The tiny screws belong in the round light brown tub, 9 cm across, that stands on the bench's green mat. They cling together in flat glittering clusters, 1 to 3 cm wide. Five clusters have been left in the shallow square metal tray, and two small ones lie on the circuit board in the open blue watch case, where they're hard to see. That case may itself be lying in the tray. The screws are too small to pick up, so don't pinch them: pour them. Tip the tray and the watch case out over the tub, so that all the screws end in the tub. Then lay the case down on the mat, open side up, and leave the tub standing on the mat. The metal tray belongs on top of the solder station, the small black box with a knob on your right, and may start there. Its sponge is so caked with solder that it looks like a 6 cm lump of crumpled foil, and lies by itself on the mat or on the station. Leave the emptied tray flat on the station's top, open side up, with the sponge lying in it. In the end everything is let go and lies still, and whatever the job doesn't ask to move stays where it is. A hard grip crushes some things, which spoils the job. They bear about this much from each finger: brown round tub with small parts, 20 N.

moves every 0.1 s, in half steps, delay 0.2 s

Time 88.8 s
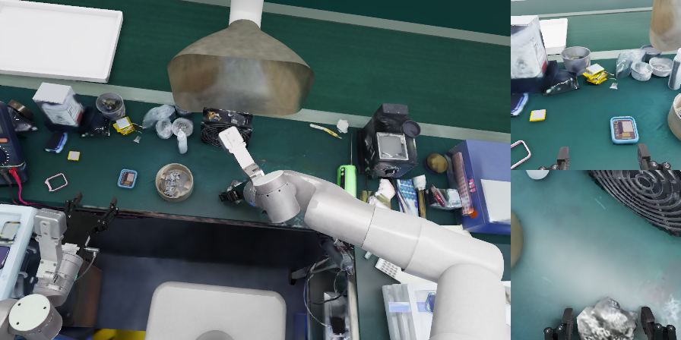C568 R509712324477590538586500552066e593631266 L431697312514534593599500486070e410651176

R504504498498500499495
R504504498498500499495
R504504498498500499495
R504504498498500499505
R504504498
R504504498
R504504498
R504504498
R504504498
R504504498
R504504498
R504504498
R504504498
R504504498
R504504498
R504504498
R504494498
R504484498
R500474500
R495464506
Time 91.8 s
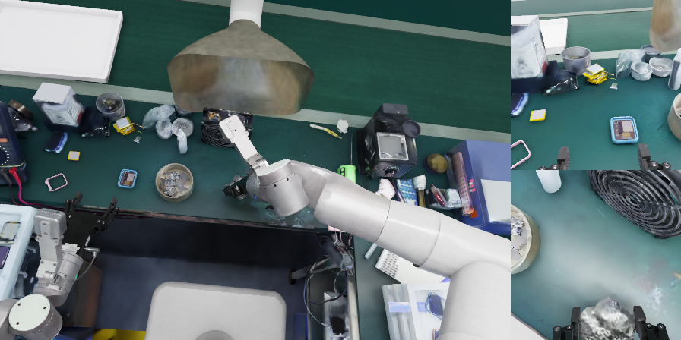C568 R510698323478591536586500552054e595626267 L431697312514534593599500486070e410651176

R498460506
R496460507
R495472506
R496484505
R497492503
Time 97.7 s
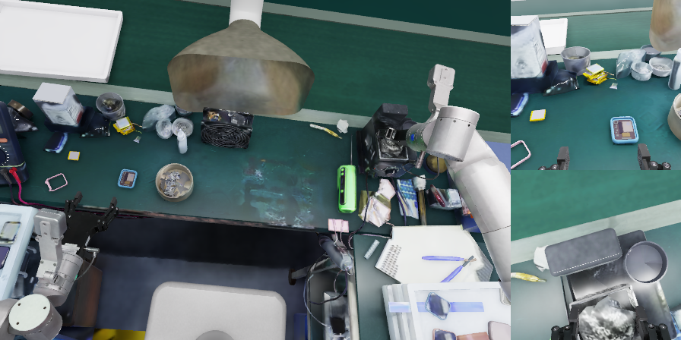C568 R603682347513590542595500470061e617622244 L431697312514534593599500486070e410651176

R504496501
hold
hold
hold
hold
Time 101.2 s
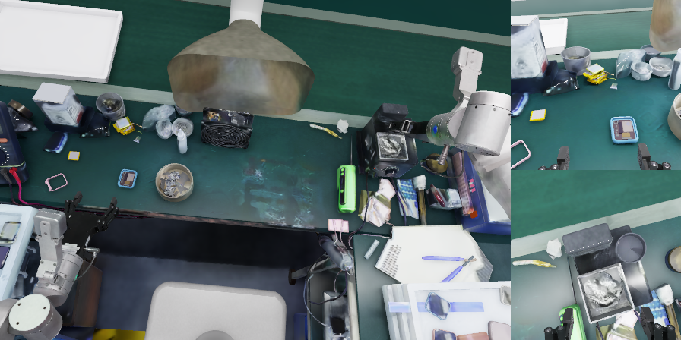C568 R601663341513590542595500470069e621610240 L431697312514534593599500486070e410651176

hold
hold
hold
hold
hold
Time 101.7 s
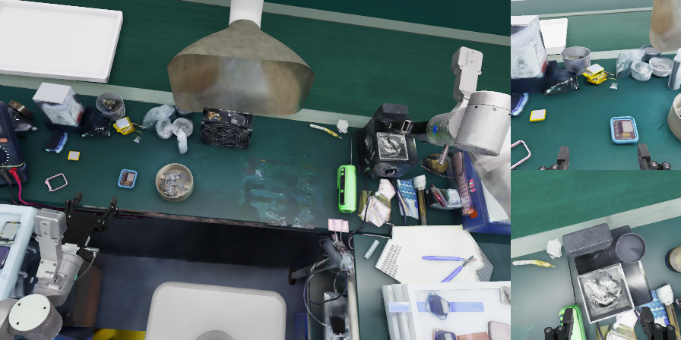C568 R601663341513590542595500470069e621610240 L431697312514534593599500486070e410651176

done
